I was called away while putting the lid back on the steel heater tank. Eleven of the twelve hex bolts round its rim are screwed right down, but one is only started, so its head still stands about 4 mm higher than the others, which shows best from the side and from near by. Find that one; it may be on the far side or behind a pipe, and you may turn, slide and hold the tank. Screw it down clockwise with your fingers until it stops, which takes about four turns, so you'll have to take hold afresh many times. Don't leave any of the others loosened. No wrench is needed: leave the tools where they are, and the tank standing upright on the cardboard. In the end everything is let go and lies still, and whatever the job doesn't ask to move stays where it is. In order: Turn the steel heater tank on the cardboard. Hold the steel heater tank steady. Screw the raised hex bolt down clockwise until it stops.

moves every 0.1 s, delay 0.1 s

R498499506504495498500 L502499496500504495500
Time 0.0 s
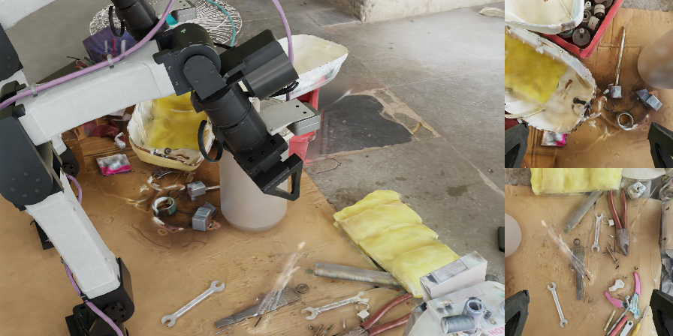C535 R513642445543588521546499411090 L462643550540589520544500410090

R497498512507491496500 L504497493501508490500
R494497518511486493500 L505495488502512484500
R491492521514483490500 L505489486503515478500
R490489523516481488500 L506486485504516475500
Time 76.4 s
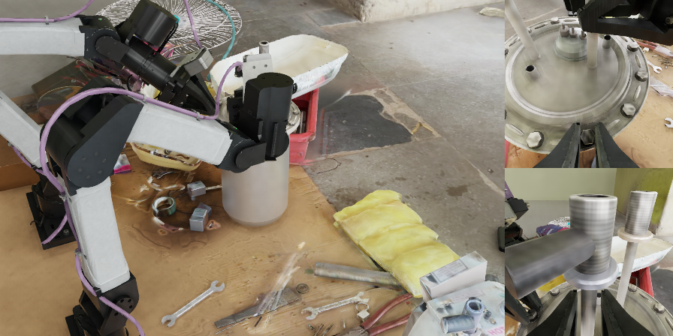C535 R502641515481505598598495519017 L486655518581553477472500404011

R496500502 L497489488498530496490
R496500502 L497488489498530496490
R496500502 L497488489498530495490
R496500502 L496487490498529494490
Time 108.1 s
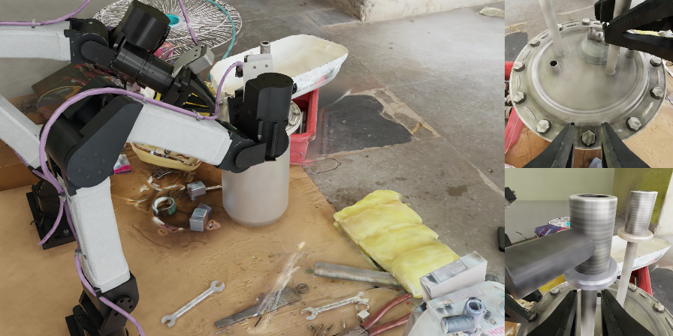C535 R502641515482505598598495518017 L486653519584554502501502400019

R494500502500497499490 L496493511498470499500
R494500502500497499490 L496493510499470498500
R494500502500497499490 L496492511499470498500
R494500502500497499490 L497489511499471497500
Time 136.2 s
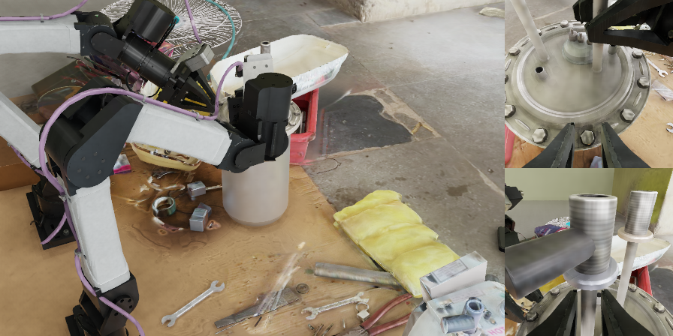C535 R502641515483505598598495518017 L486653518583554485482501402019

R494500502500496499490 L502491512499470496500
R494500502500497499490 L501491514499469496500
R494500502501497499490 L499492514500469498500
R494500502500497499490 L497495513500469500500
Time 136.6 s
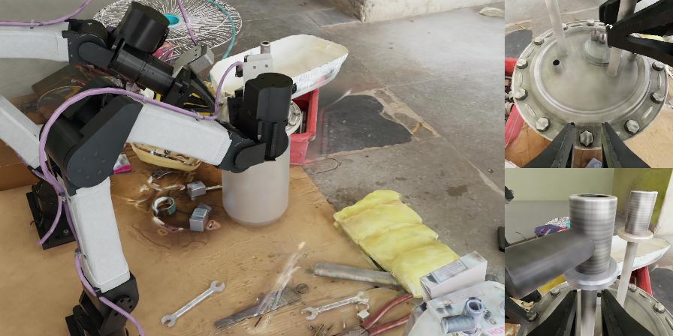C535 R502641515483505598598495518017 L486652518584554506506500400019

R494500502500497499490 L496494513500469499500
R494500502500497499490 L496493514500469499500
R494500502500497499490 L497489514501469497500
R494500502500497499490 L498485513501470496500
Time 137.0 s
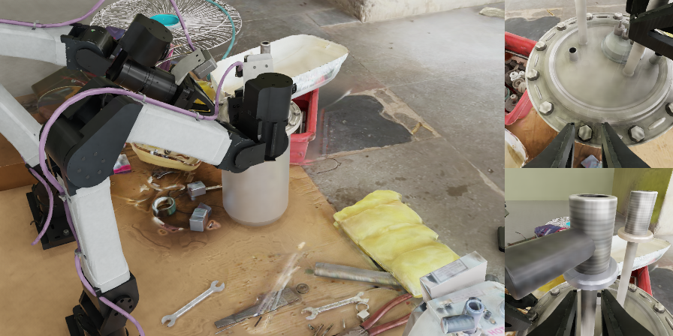C535 R502641515483505598598495518017 L486654518579556526531501405019

R494500502500497499490 L498487510501472496500
R494500502500497499490 L498490509501475497500
R494500502500497499490 L497494508501481497500
R495500502500497499490 L498497507501486497500
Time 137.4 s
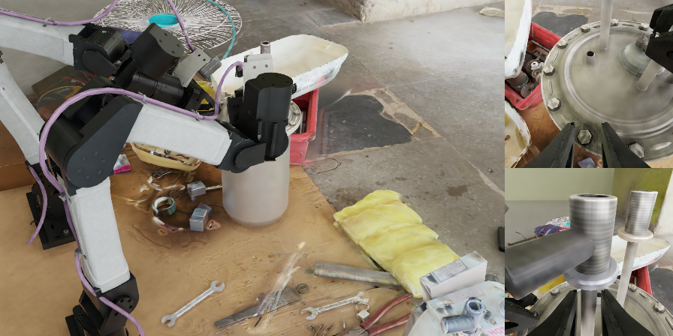C535 R502641515483505598598495518017 L486654518571555543551501414019

R495500502500497499490 L498498505501491497500
R494500502500497499490 L500498503501494498500
R494500502500496499490 L500500502501497499500
R495500502500497499490 L500503501
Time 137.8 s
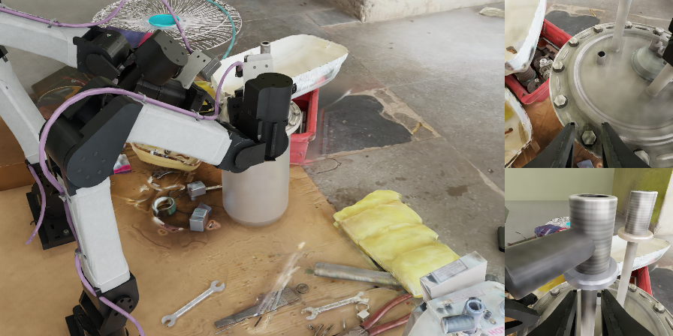C535 R502641515483505598598495518017 L486654519568554549558500419019

R494500502500497499490 L500503501
R495500502500497499490 L500502501
R494500502500497499490
R494500502500497499490
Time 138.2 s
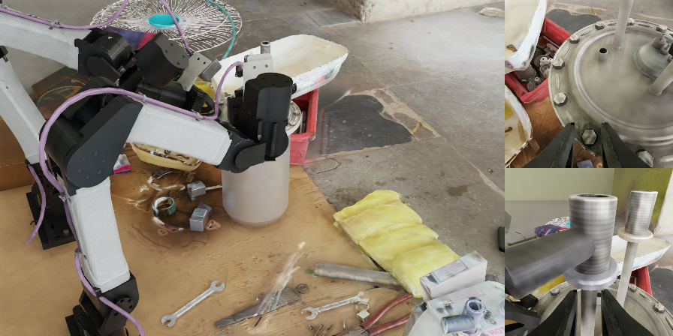C535 R502641515483505598598495518017 L486655519568554549559500419019

R494500502500497499490
R494500502500497499490
R494500502500497499490
R495500502500497499490
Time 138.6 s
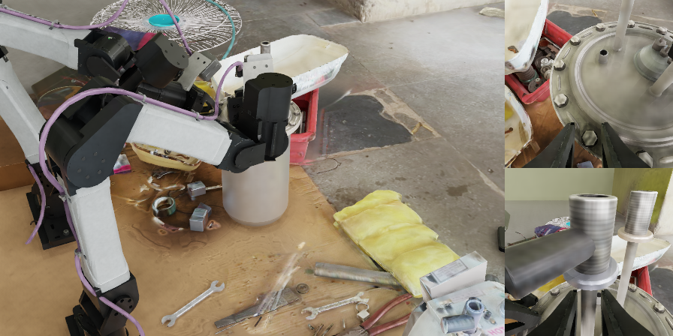C535 R502641515483505598598495518017 L486655519568553550559500419019

R494500502500497499490
R494500502500497499490
R494500502500497499490 L502499496499503500480
R495500502500497499490 L504498493497505499480
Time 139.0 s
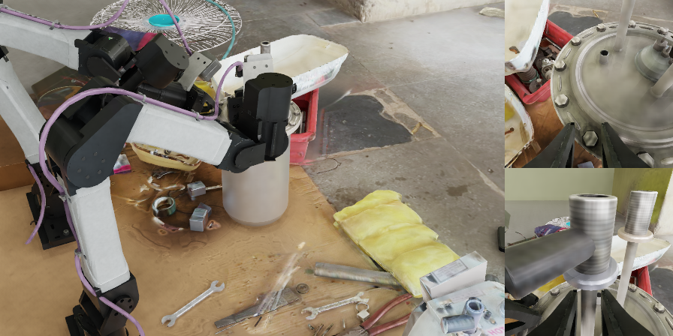C535 R502641515482505598598495518017 L486655519568553550559501419015

R495500502500497499490 L504498492498510500490
R495500502500497499490 L505499490498515500490
R495500502500497499490 L505498488499523499490
R496500502500497499490 L505497485500530499490
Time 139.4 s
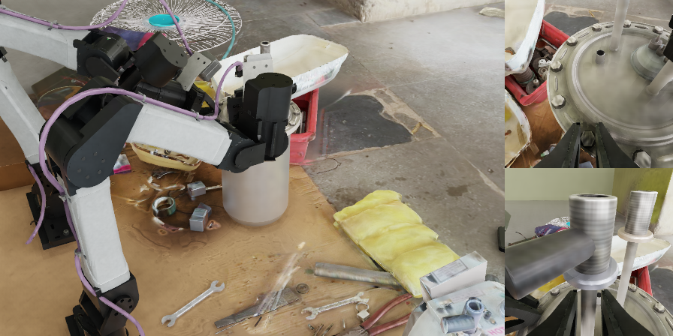C535 R502641515482505598598495518017 L486655519570553547556500417011

R496500502500497499490 L505496485500533499490
R496500501 L505495484500535499490
R496500502 L504494483500535498490
R496500502500497499490 L503494483501535497490
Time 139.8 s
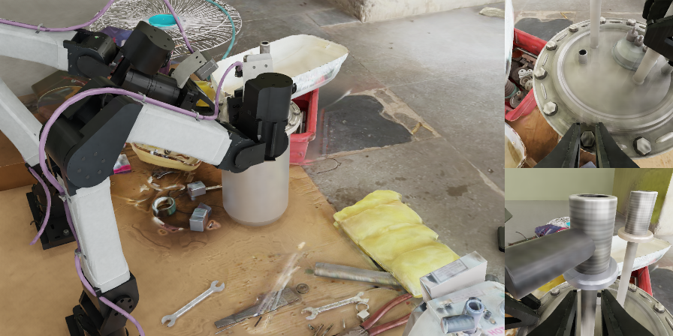C535 R502641515482505598598495518017 L486655519579553532538500407011

R496500502500497499490 L502495482500535498490
R496500501500497499490 L500495482500535499490
R496500502500497499490 L499495482500535499490
R495500502500497499490 L498494482500535499490
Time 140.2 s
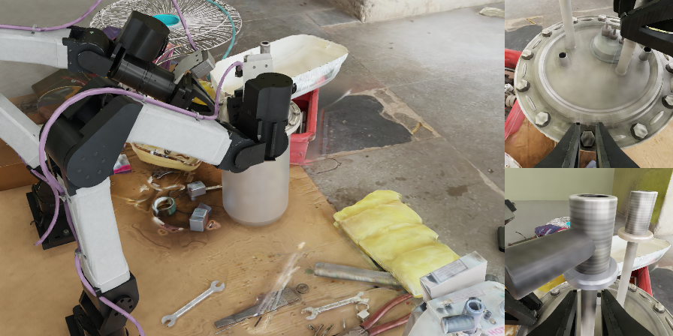C535 R502641515482505598598495518017 L487655519584553511513500401011

R495500502500497499490 L497494483500535498490
R496500502500497499490 L496493483500535498490
R496500501500497499490 L496492484500535497490
R496500501500497499490 L496491484499534497490
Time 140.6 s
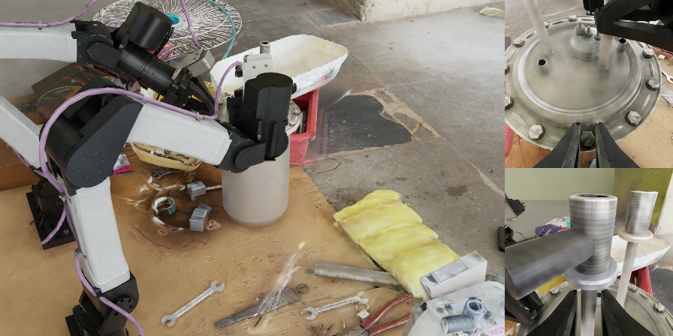C535 R502641516482505598598495518017 L486655519584553489487500401011

R496500502500497499490 L495491485499533496490
R495500502500497499490 L495490486499532496490
R495500502500497499490 L495490487499532495490
R496500502500497499490 L494489488499532495490
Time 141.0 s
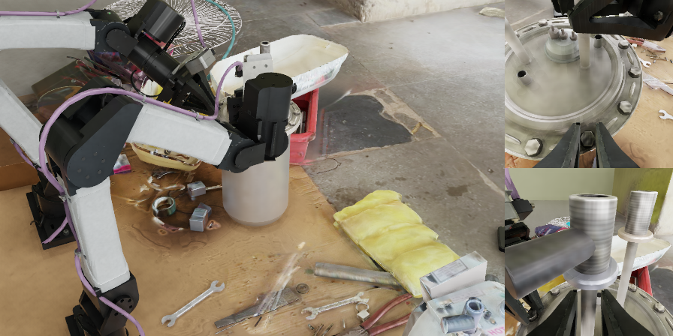C535 R502641515482505598598495518017 L486655518577554465458500409011

R496500502500497499490 L494489489499531494490
R496500501501497499490 L494488490499530494490
R495500501500497499490 L495488491498529494490
R495500502500497499490 L495488492498528494490
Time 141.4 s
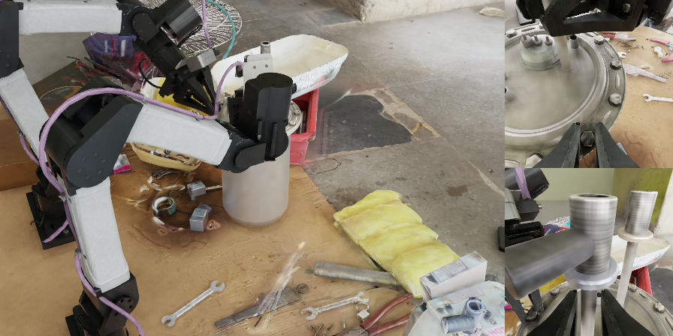C535 R502641515483505598598495518017 L486655518565554446436500423011

R495500502500497499490 L496489493497523495490
R495500502501497499490 L497489494496518495490
R496500501500497499490 L500487496497510494514
R496500501500497499490 L502486498497504494507
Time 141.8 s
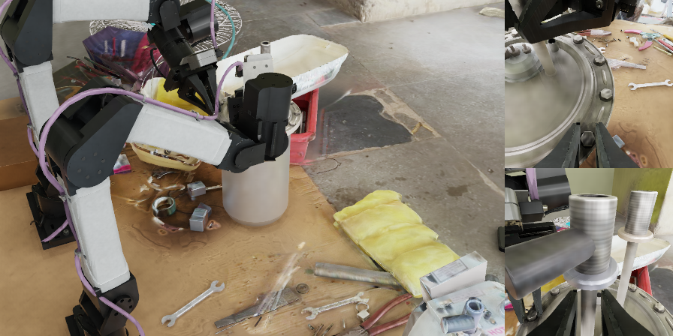C535 R502641515483505598598495518017 L486655518552554434421500438011

R496500501500497499490 L502488500498499496507
R495500502500497499490 L502489501499495499500
R495500502500497499490 L502488501498489500500
R495500502501497499490 L502486501498483499500
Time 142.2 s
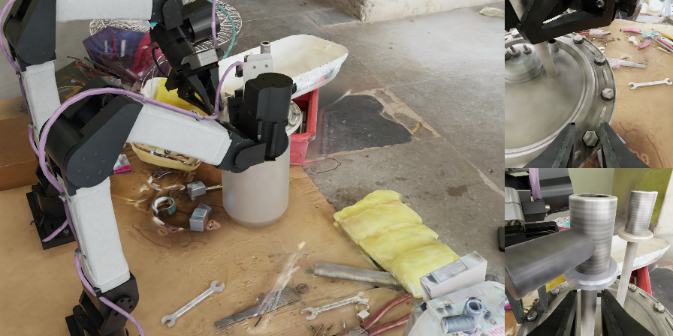C535 R502641515483505598598495518017 L487655518552555434421500438018

R496500501500497499490 L502486501498478498500
R496500501500497499490 L503485501497476497500
R495500502500497499490 L504486502497474497500
R495500502500497499490 L506487504497474497500
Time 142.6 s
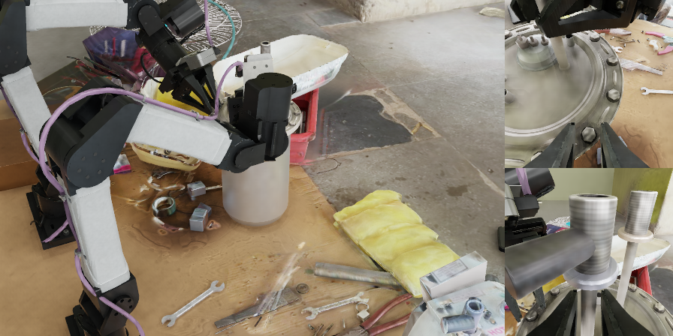C535 R502641515483505598598495518017 L486654519564556448437501423019

R495500502500497499490 L506488505497473496500
R496500501500497499490 L506487506497473496500
R496500501500497499490 L505488506497473495500
R495500502500497499490 L505487507497472495500
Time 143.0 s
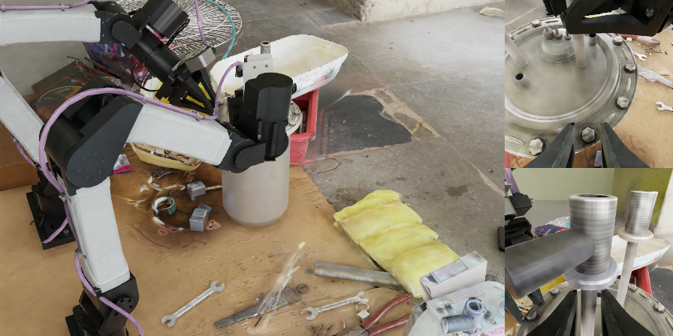C535 R502641515483505598598495518017 L486654519576556466458501409019

R495500502500497499490 L504488508498472495500
R495500502500497499490 L503487509498472495500
R496500501500497499490 L502487510498471495500
R496500501500497499490 L501488511498471495500
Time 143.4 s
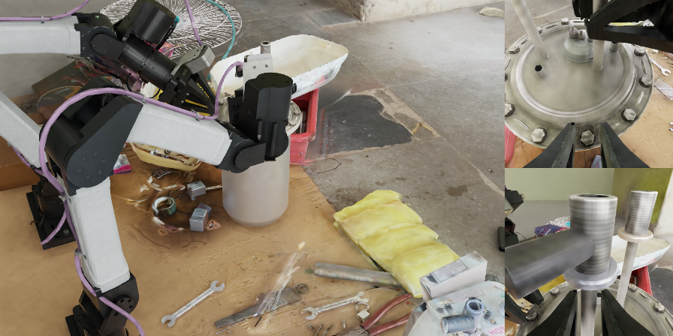C535 R502641515483505598598495518017 L486653518583555487483502402019

R496500501500497499490 L500489511498471495500
R495500502500497499490 L500490512498471495500
R495500502500497499490 L498492511498470497500
R495500502500497499490 L496493511498470499500
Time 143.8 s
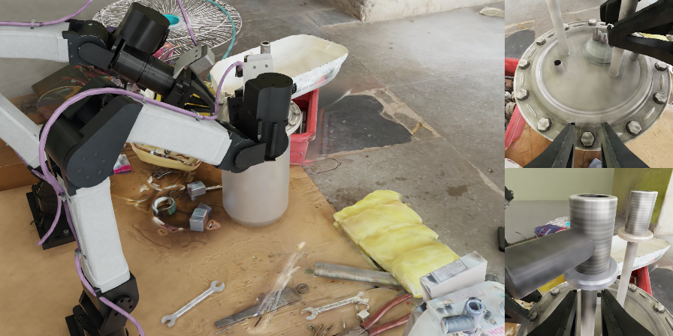C535 R502641515483505598598495518017 L486653518584554507507502400019

R495500502500497499490 L496493511498470499500
R496500501500497499490 L496492513499470498500
R496500501500497499490 L497488512499471497500
R496500501501497499490 L496486511499471495500
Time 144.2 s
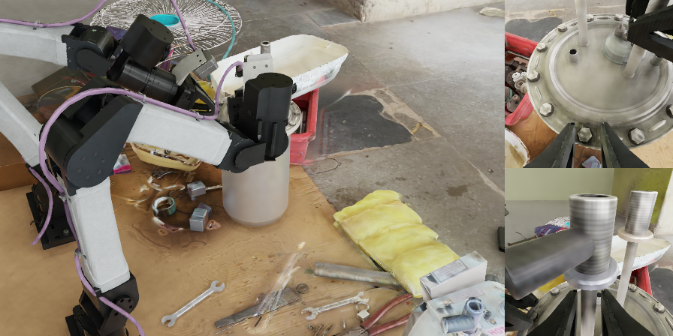C535 R502641515483505598598495518017 L486654518579556525529503404019

R495500502500497499490 L497487509499473496500
R495500502500497499490 L497490507500476496500
R495500502500497499490 L498495507500482497500
R495500502500497499490 L497498506500487497500
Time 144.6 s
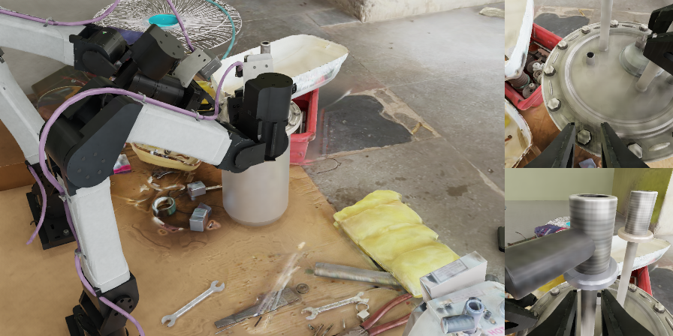C535 R502641515483505598598495518017 L486653518571554545552503415019

R496500502500497499490 L498498505499492497500
R496500501500497499490 L499498503499495498500
R496500501500497499490 L500501502
R495500502500497499490 L500504500
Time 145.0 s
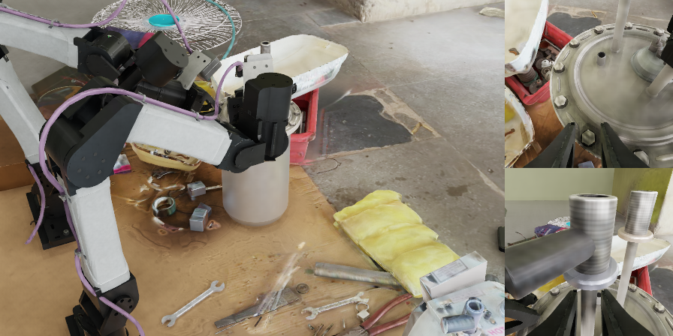C535 R502641515483505598598495518017 L486654519568553551559501419019

R495500502500497499490 L500504500
R495500502500497499490 L500503500
R496500501500497499490
R496500501500497499490
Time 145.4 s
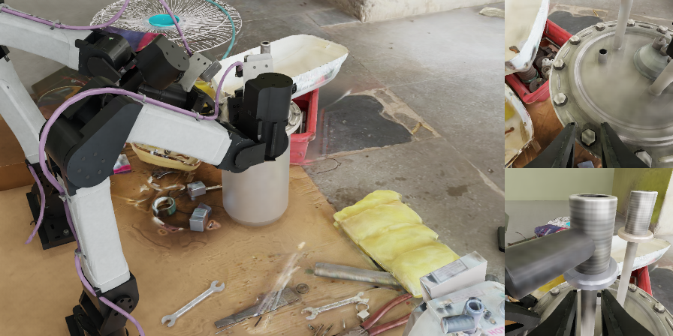C535 R502641515483505598598495518017 L486655519568553551560501420019

R496500501500497499490
R495500502500497499490
R495500502500497499490
R495500502500497499490
R496500501500497499490
R496500501500497499490 L501500498499503500481
R495500502500497499490 L503499495497505499481
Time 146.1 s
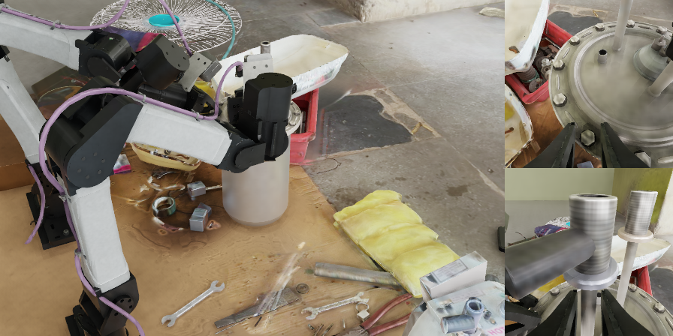C535 R502641515483505598598495518017 L486655519568553551560501420019

R495500502500497499490 L504499493498511499491
R495500502500497499490 L505499490498517500491
R496500501500497499490 L505498488499524499491
R496500502500497499490 L505497486499529499491
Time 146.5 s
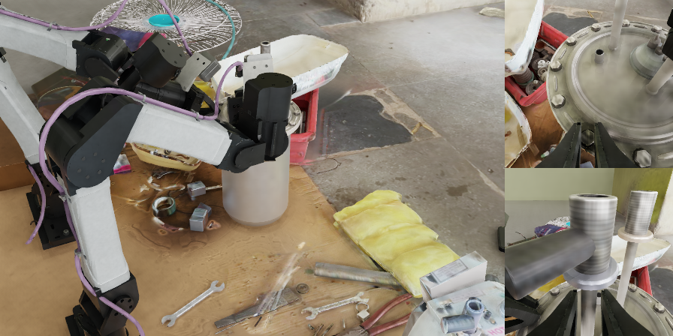C535 R502641515483505598598495518017 L486655519571553547555501416010

R496500502500497499490 L505496485499532499491
R495500502500497499490 L504496484500533499491
R496500502500497499490 L504495484500534498491
R496500501500497499490 L503494484500535498491
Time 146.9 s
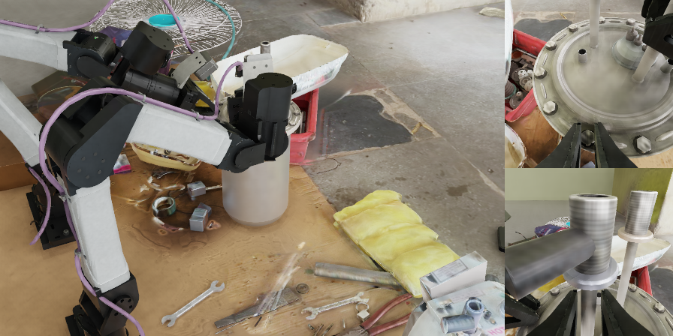C535 R502641515482505598598495518017 L486655519580553529534500406010

R496500501500497499490 L502495483500535498491
R495500502500497499490 L500496483500534499491
R495500502500497499490 L499495483500534499491
R495500502500497499490 L498495483500534499491
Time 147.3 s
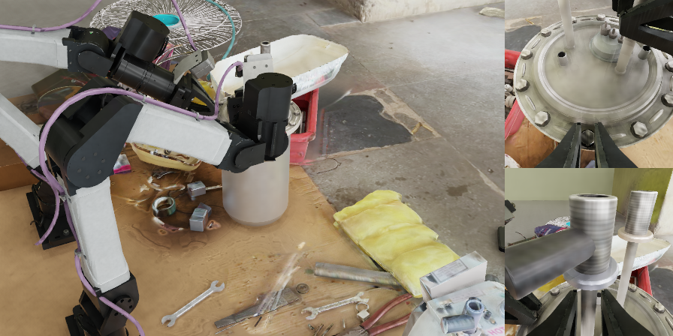C535 R502641515483505598598495518017 L486655519584553510512500401010

R496500501500497499490 L497494483500534499491
R496500501500497499490 L497493484500534498491
R496500502500497499490 L496493485500534498491
R495500502500497499490 L496492485499533497491
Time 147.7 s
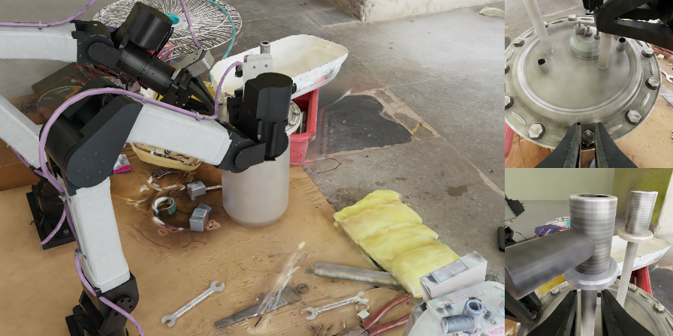C535 R502641516482505598598495518017 L486655519583553485483500402010

R495500502500497499490 L495491486499532496491
R496500501500497499490 L495491486499532496491
R496500501500497499490 L495490487499532496491
R495500502500497499490 L495489488499531495491
